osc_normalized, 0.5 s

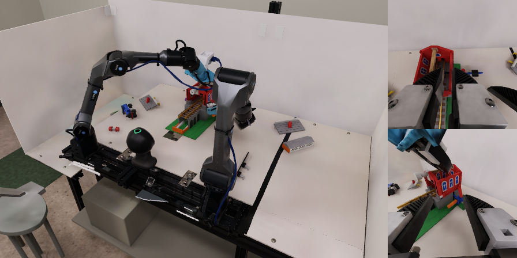R 394 -106 269, 68 69 -26, 71 -70 0, 71. L 460 -21 310, 71 -2 -70, -4 -100 -1, 17. Camera -543 -509 840, 71 40 -57, 49 -87 0

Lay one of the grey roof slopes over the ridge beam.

[0.000, 0.000, 0.000, 0.000, 0.000, 0.000, -0.50, -0.050, 0.333, 0.140, -0.035, -0.030, -0.012, 0.60]
